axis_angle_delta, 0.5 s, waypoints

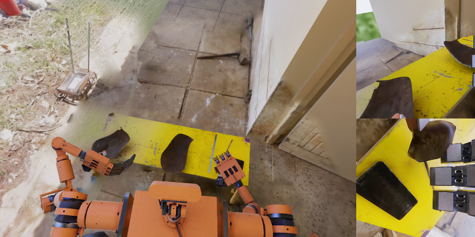R 378 -263 73, 10 -14 -98, -93 34 -14, 35, tips -132 -53 131, -146 -104 126, -109 -120 125, -87 -146 113. L 401 426 170, 93 -1 -36, 12 -94 31, 121, tips -132 38 143, -217 178 106, -191 209 105, -161 233 93. Camera -133 -17 1412, 55 4 -83, 8 -100 1

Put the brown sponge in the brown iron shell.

right position: 4.4 17.8 2.2; rotation: 0.87 0.18 -0.46 15.3; gripper: 3.4; thumb: 0.0 0.0 0.0; index: 0.0 0.0 0.0; middle: 0.0 0.0 0.0; ring: 0.0 0.0 0.0
left position: 0.0 0.0 0.0; rotation: -0.53 0.40 0.75 0.1; thumb: 0.0 0.0 0.0; index: 0.0 0.0 0.0; middle: 0.1 0.0 0.1; ring: 0.0 0.0 0.0
